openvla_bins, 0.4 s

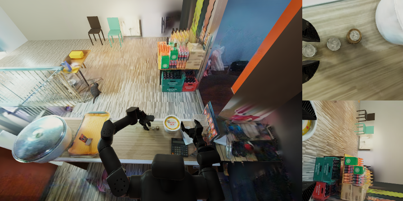R 314 171 1043, -13 -59 80, 99 -13 6, 105. L -25 272 1219, 35 68 65, -35 74 -58, 35. Camera 1149, -3 -62 -78

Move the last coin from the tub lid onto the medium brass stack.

128 128 128 128 128 128 255 129 124 123 128 128 129 90
